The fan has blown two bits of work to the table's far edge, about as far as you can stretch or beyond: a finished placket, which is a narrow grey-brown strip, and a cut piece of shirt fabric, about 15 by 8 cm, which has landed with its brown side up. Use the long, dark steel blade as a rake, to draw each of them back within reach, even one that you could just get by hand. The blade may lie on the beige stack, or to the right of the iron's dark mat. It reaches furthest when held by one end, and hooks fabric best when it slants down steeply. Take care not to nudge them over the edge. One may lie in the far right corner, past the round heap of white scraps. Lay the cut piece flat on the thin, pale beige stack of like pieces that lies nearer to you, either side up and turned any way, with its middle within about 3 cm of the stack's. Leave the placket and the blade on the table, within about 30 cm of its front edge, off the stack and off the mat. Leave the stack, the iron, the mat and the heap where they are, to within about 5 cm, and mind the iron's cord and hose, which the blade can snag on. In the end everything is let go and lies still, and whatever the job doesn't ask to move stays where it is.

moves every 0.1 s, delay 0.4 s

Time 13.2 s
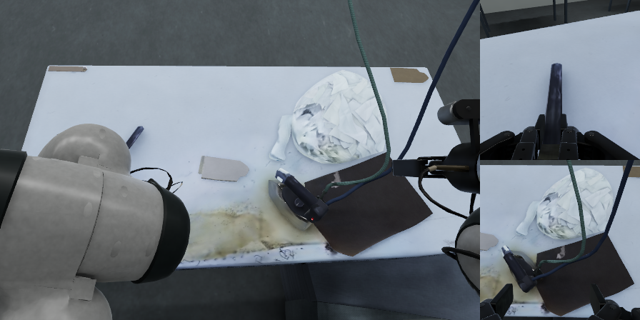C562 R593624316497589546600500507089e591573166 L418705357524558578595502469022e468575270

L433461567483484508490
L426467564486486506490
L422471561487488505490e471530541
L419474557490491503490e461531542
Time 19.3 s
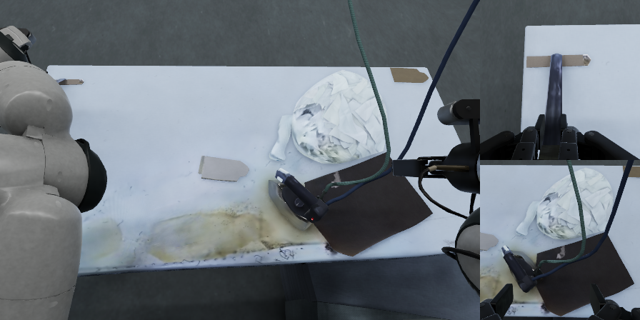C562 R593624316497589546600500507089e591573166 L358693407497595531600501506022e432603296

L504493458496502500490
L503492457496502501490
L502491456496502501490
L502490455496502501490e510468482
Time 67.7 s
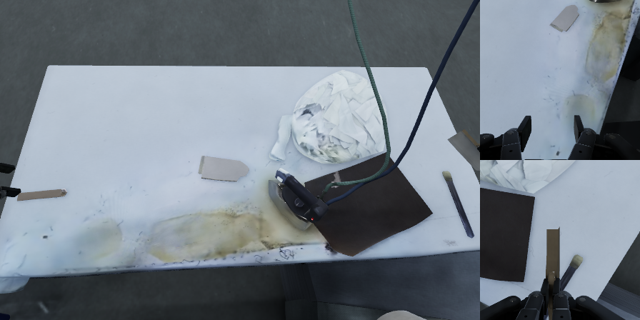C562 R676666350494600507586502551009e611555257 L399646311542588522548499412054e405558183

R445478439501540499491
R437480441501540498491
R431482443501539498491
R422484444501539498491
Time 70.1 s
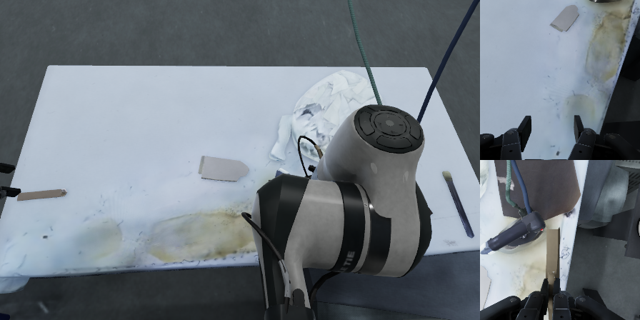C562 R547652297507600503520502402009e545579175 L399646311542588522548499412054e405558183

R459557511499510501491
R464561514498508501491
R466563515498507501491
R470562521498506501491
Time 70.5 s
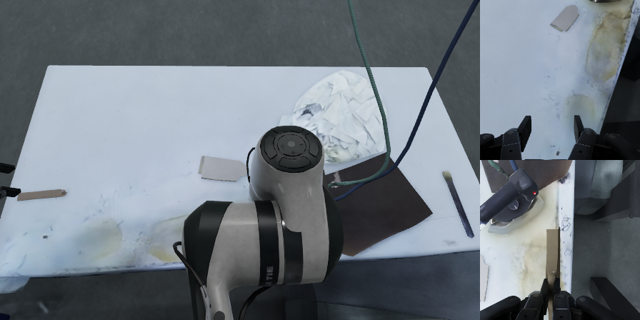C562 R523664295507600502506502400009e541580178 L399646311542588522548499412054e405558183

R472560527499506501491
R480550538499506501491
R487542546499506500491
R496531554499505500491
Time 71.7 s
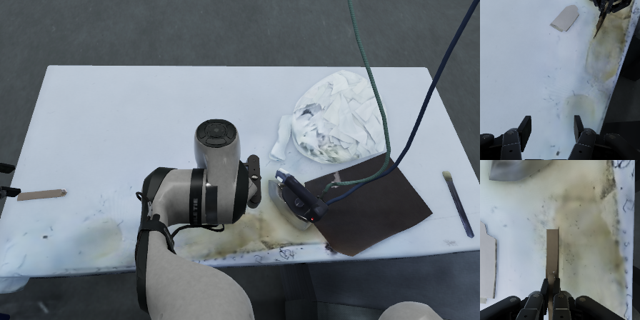C562 R502699324502600499501499400009e517585216 L399646311542588522548499412054e405558183

R513535560500502499491
R513536558
R513536557
R513531550499502498491
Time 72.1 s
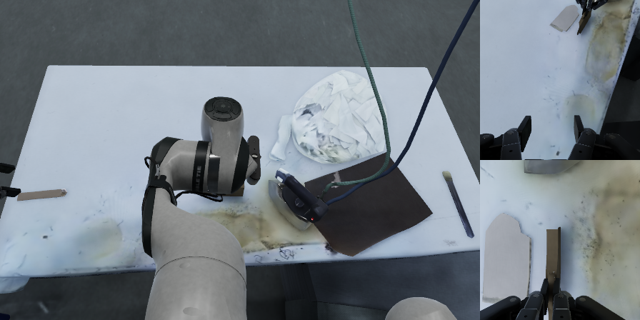C562 R501703340499600500501500400009e513590231 L399646311542588522548499412054e405558183

R512527543499502497491
R512521528499502497491
R511517516498502497491
R511514506498502497491
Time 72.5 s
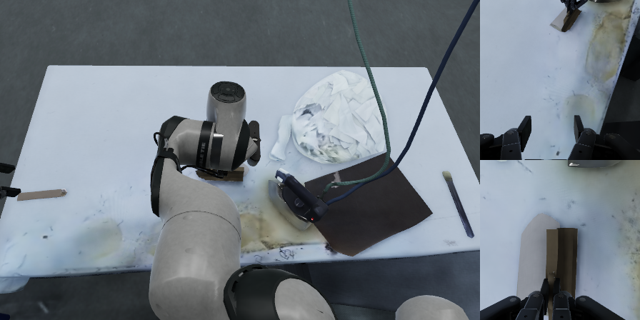C562 R502710356498600501500501400009e512597244 L399646311542588522548499412054e405558183

R512513502498502498491
R513512502498503498491
R515512502498503498491
R514511502499503498491
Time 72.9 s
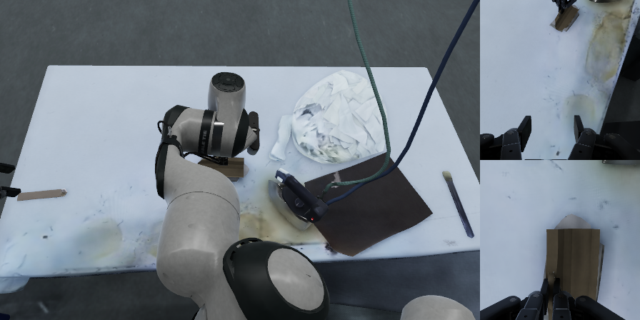C562 R502712363499600501501501400009e512602251 L399646311542588522548499412054e405558183

R510508502
R504504501
hold
R497498499
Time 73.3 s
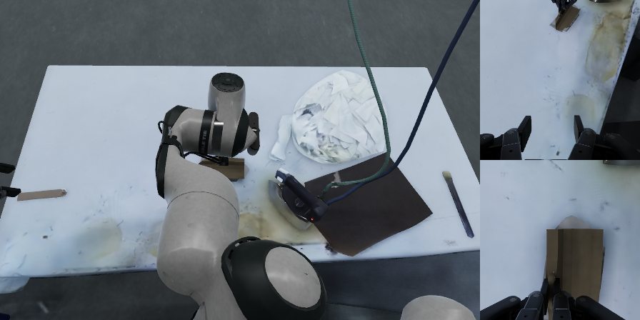C562 R504714363500600500500500400009e512603251 L399646311542588522548499412054e405558183

R497497499
R499498499
R500498499
R500498499
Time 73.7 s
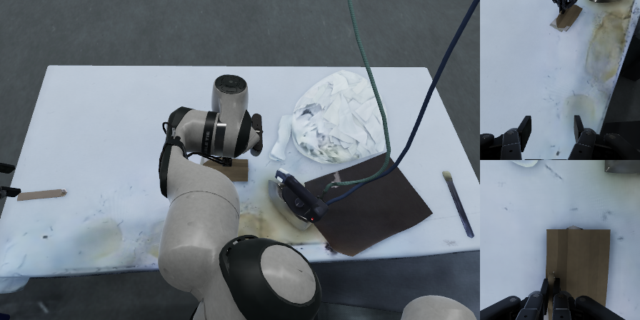C562 R505716363501600500499500400009e511605252 L399646311542588522548499412054e405558183

R500498499
R500498499
R501498499
R501498499
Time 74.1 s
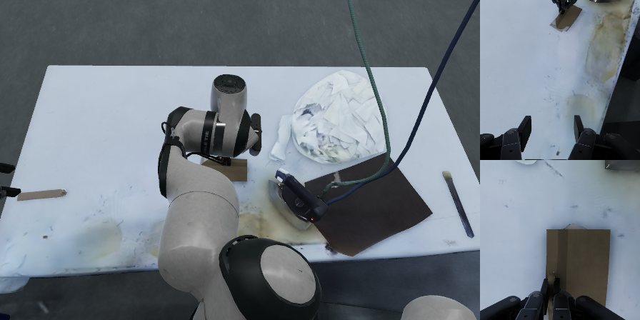C562 R505715363501600500499500400009e511605252 L399646311542588522548499412054e405558183

R500498499
R500498499
R501498499
R501498499
R501499499
R501499498
R502500498
R502500498
R501500499
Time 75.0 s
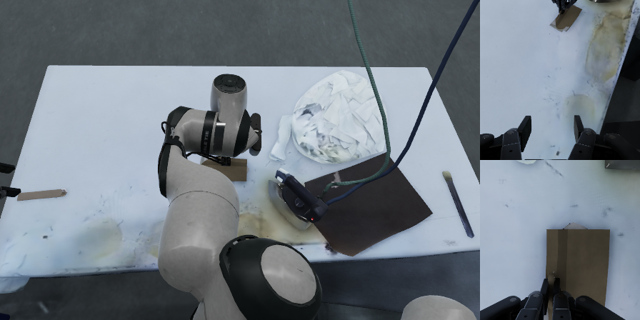C562 R505715364500600500499500400009e511605252 L399646311542588522548499412054e405558183

hold
hold
hold
hold
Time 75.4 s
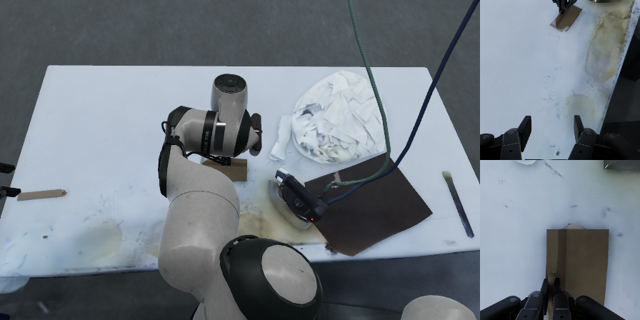C562 R505715363500600500499500400009e511604252 L399646311542588522548499412054e405558183

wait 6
R501500500500500500517
R501500500500500500517
R501500500500500500517
R501500500500500500508
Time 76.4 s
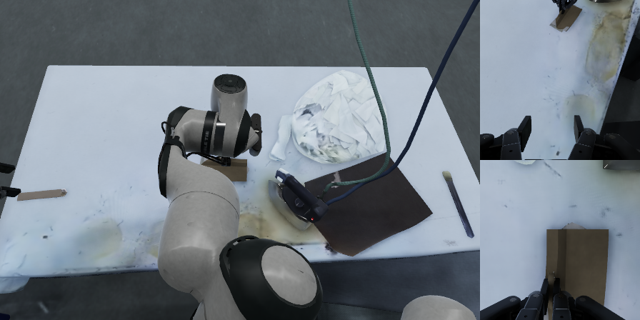C562 R505715363500600500499500400009e511604252 L399646311542588522548499412054e405558183

hold
hold
hold
hold
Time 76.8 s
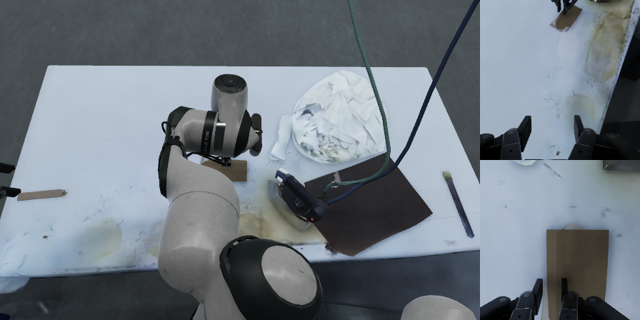C562 R505715363500600500499500400026e511604252 L399646311542588522548499412054e405558183

hold
hold
hold
R500493500
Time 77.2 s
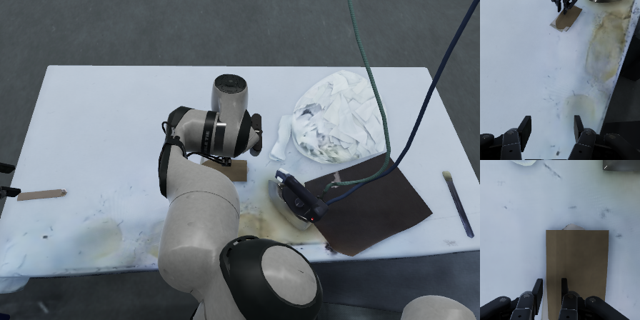C562 R505715363500600500498500400026e511604252 L399646311542588522548499412054e405558183

R500486500
R498472499
R496462496
R487451488499500500514
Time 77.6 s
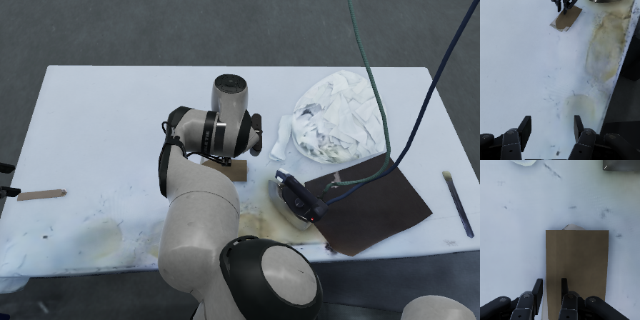C562 R505715363500600500498500400026e511604252 L399646311542588522548499412054e405558183

R478444481499501500514
R469442473499501500512
R464442469
R466449470
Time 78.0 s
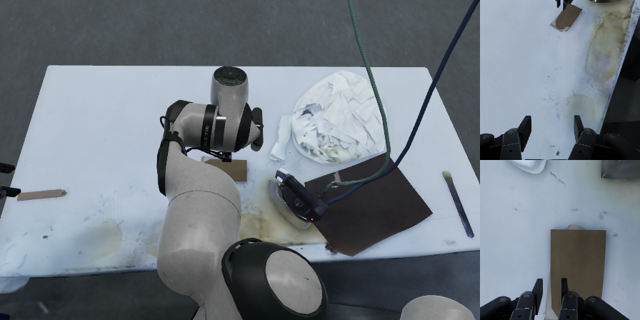C562 R505706364501600501500501400028e512600249 L399646311542588522548499412054e405558183

R470455474
R478466480
R484474485
R491485492
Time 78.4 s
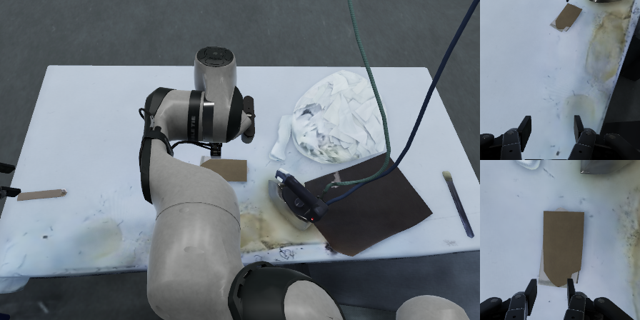C562 R495688357501600501501501400040e513593242 L399646311542588522548499412054e405558183

R495493496
R498498499
hold
hold
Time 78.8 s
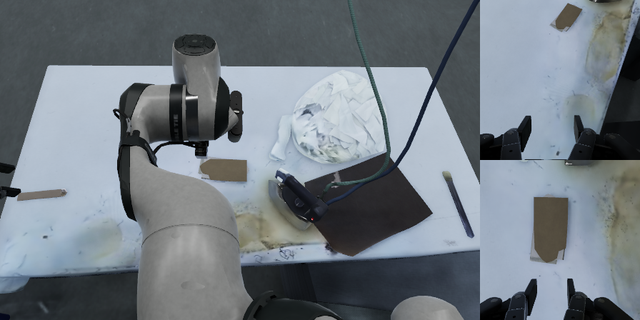C562 R489679351500600501501501400040e514589236 L399646311542588522548499412054e405558183

hold
R498500501
R498499501
R498499501
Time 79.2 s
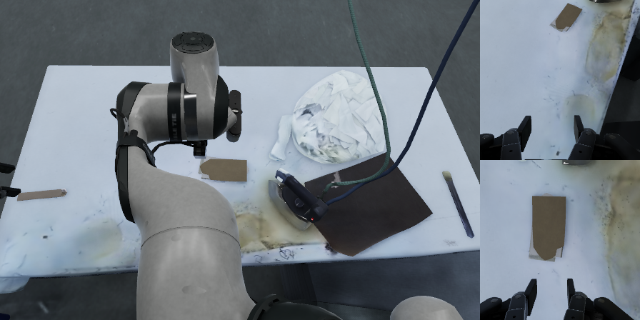C562 R488678351500600500500500400040e515588236 L399646311542588522548499412054e405558183

R498500501
R498500502
hold
hold
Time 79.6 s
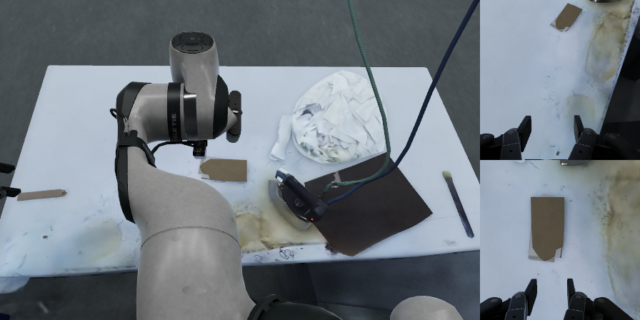C562 R488677351501600500499500400040e515588236 L399646311542588522548499412054e405558183

R501501502
R501501502
R501501502
R501501501
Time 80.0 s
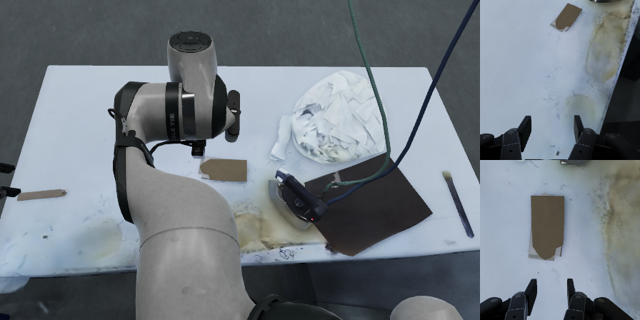C562 R488677351501600500499500400040e515588236 L399646311542588522548499412054e405558183

hold
hold
hold
hold
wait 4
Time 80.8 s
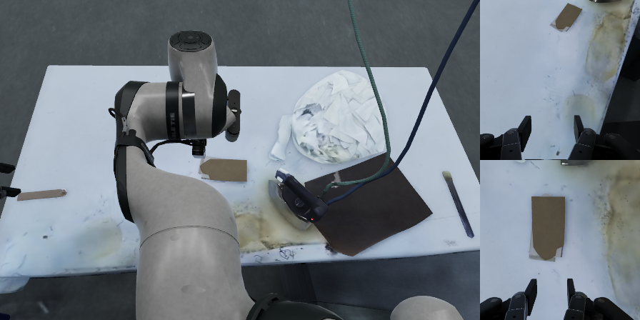C562 R488677351501600500499500400040e514588236 L399646311542588522548499412054e405558183

hold
hold
hold
hold
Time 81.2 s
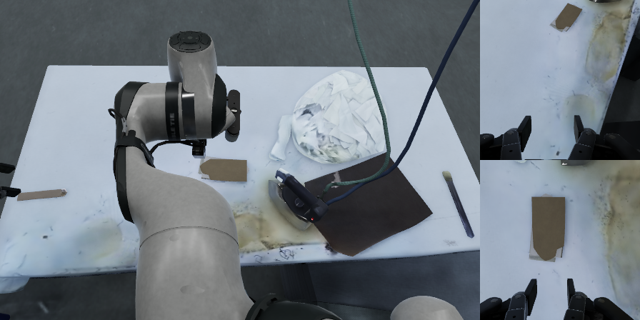C562 R488677351501600500499500400040e514588236 L399646311542588522548499412054e405558183

hold
hold
hold
hold
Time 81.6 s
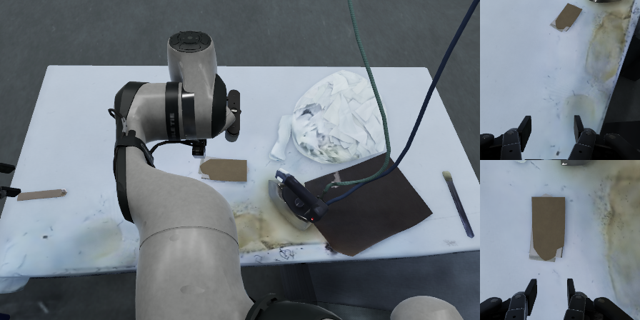C562 R488677351501600500499500400040e514588236 L399646311542588522548499412054e405558183

hold
hold
hold
hold
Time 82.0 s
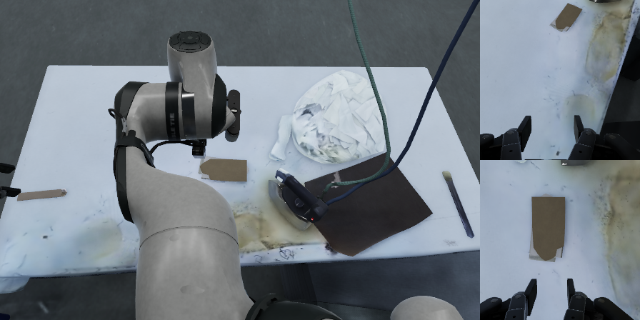C562 R488677351501600500499500400040e514588236 L399646311542588522548499412054e405558183

done
